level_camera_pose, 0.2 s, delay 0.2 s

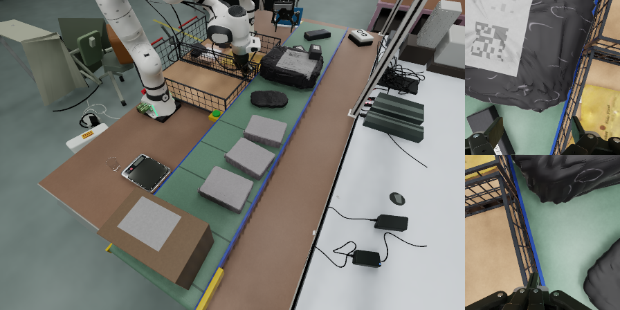R 58 654 1024, 18 96 22, 71 3 -70, 0. L 287 560 1310, -1 100 -10, -97 1 23, 84. Camera 872, -1 80 60, 100 1 0
R514663506518596522571503430000 L572640577499600490403501523084

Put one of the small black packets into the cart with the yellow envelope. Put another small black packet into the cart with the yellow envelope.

R530664480517595524590495457000 L593636559498599487402501520084
